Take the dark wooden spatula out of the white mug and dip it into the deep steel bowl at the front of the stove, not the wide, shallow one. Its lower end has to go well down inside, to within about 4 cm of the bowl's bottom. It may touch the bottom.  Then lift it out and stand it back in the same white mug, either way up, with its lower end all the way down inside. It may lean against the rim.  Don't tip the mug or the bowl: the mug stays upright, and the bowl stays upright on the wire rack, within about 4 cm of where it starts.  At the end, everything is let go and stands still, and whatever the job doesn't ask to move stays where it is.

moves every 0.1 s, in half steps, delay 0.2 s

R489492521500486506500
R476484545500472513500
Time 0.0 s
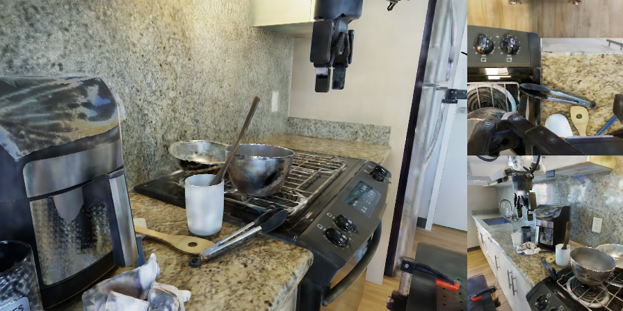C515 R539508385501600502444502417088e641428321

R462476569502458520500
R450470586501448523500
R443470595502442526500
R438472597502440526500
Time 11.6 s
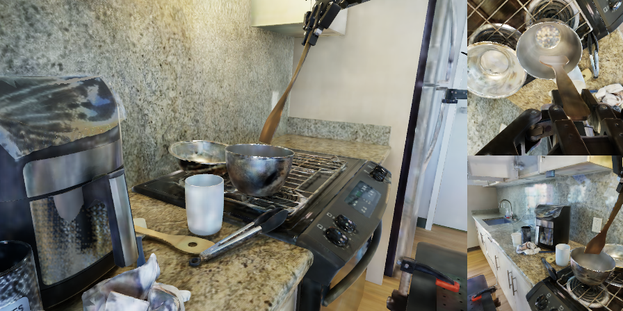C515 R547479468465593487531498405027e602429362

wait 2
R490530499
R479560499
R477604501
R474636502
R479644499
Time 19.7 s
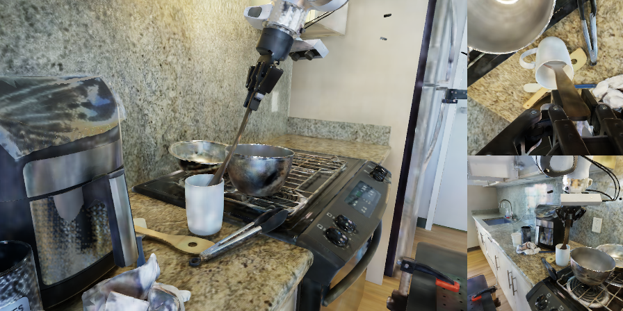C515 R507518426465593489531501405027e608424348

R501500504
R501498504
R501498504
R501496503
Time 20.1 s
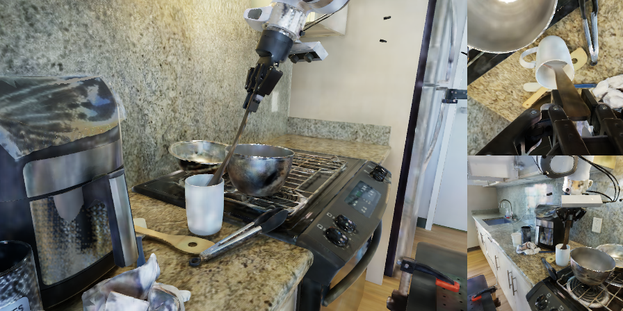C515 R506518426464593489532501405027e608425349

R499496502
hold
hold
R500498500498500499540
R500498500498500499540
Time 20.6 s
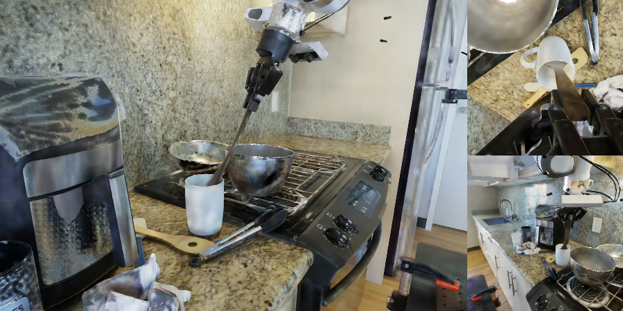C515 R507518427464593489532501405027e608425349

R500498500498500499540
R501498498498498499540
R511482499498498499540
R518464502498500499537
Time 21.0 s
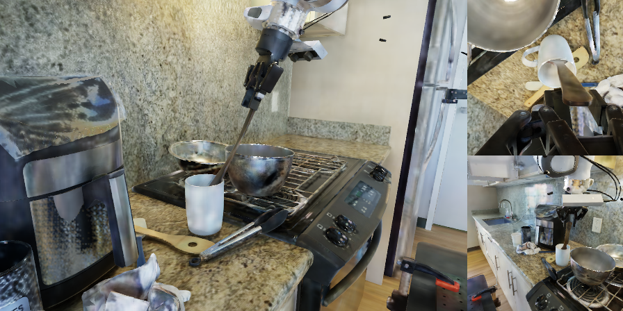C515 R506518427464593489532501405047e608425349

R533428507500500500528
R546398509500500500519
R551394507501500498510
R550402502
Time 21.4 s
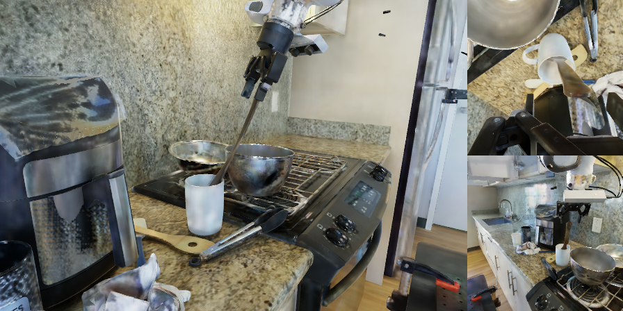C515 R507512429464592488532500405082e609424349

R537438496
R523470493
R515494492502504494500
R513504494502504494500
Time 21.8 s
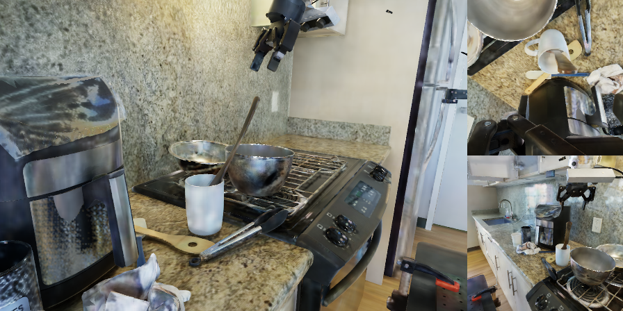C515 R512498430462592487534501406088e614424347

R511506493502504494500
R511504493502504494500
R507504492
R505502491
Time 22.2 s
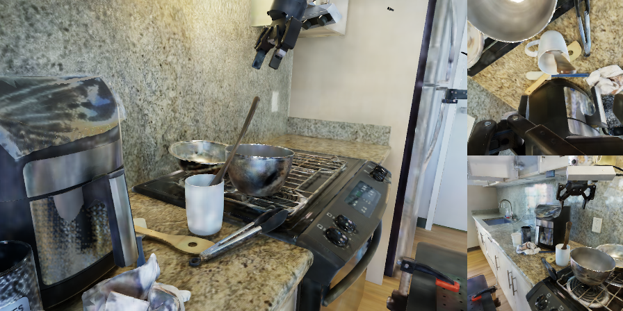C515 R513498430463592488533501406088e615424347

R503500491
R503498492
R502498494
hold
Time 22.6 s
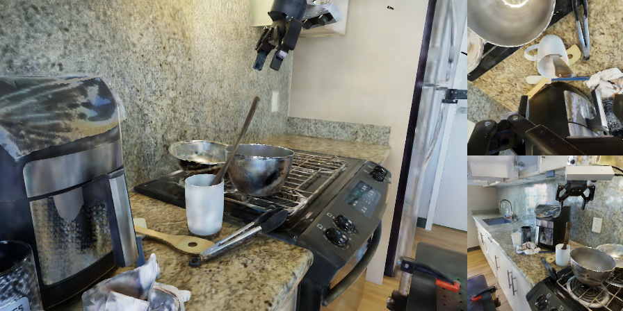C515 R514499430465593489532501405088e615424346

hold
hold
R496502505
R496502505
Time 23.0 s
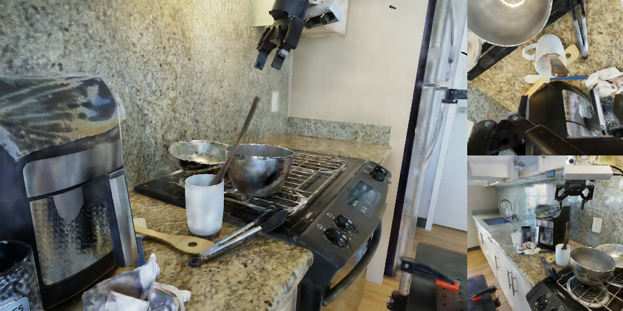C515 R515498429465593488532500405088e616424346

R496502505
R496502505
R496502505
R497502503
R499502504
hold
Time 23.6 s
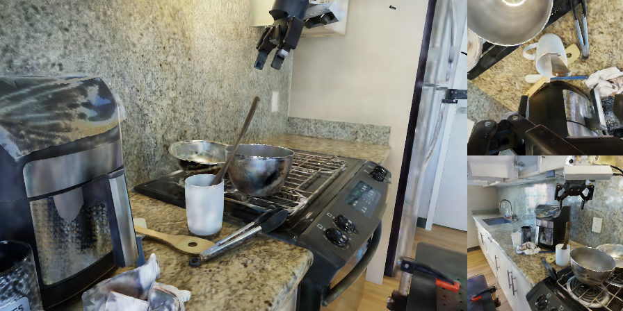C515 R514498429464593489532501405088e617424346

hold
hold
hold
hold
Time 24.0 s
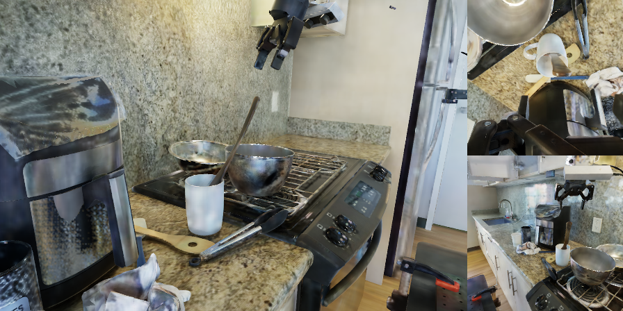C515 R514498429464593489532501405088e616424346

hold
hold
hold
hold
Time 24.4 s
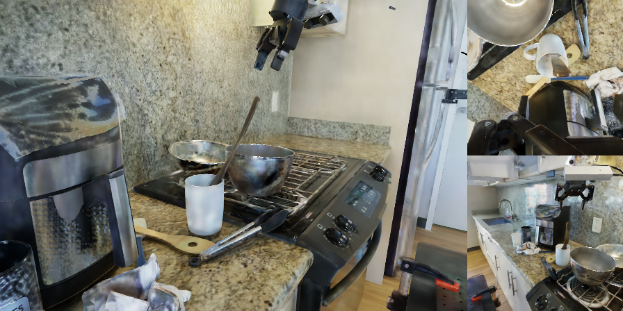C515 R514499429465593489532501405088e616424346

hold
hold
hold
hold
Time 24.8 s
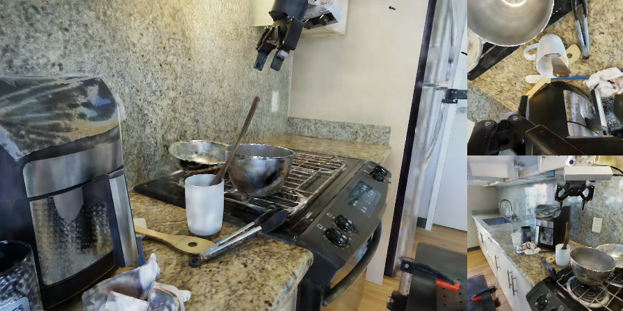C515 R514499429465593489532501405088e616424346

done
